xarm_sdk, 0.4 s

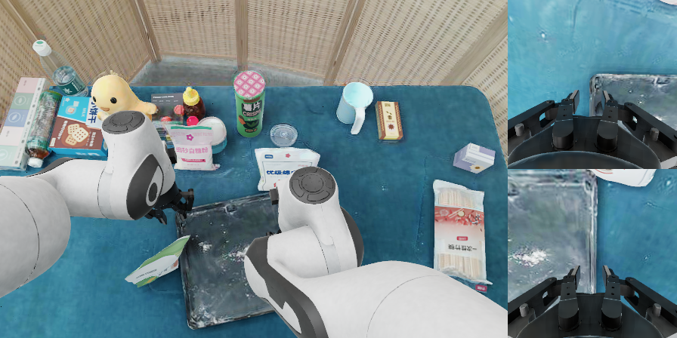R 387 -84 60, -10 -4 -99, 30 -96 1, 36. L 419 211 61, -25 -8 -96, 30 -96 0, 36. Camera 248 -1 872, 36 3 -93, 10 -100 0
right.set_servo_cartesian([387.2, -84.4, 60.2, 179.7, 6.0, 17.2])
right.set_gripper_position(360)
left.set_servo_cartesian([419.4, 210.6, 60.9, 179.7, 15.2, 17.1])
left.set_gripper_position(360)

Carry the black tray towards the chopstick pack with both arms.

right.set_servo_cartesian([387.8, -85.4, 54.1, 179.6, 6.0, 17.4])
right.set_gripper_position(357)
left.set_servo_cartesian([418.3, 209.0, 54.6, 179.9, 15.2, 17.2])
left.set_gripper_position(359)
